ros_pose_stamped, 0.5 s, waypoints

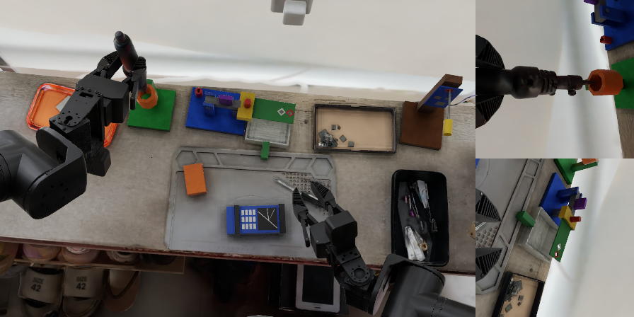R 375 -85 84, 81 36 -46, 41 -91 0, 29. L 570 260 262, 83 -20 -52, 23 97 0, 30. Camera 155 48 1155, 26 1 -97, 4 -100 0
right_pose: {position: {x: 0.3748, y: -0.0849, z: 0.0845}, orientation: {x: -0.837, y: -0.179, z: -0.506, w: 0.109}}
right_gripper: {position: 0.0295}
left_pose: {position: {x: 0.5704, y: 0.2602, z: 0.2622}, orientation: {x: 0.103, y: 0.866, z: -0.057, w: 0.485}}
left_gripper: {position: 0.0304}

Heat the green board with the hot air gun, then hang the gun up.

right_pose: {position: {x: 0.3742, y: -0.0854, z: 0.0846}, orientation: {x: -0.837, y: -0.179, z: -0.506, w: 0.109}}
right_gripper: {position: 0.0309}
left_pose: {position: {x: 0.5708, y: 0.2599, z: 0.2248}, orientation: {x: 0.108, y: 0.868, z: -0.060, w: 0.480}}
left_gripper: {position: 0.0000}
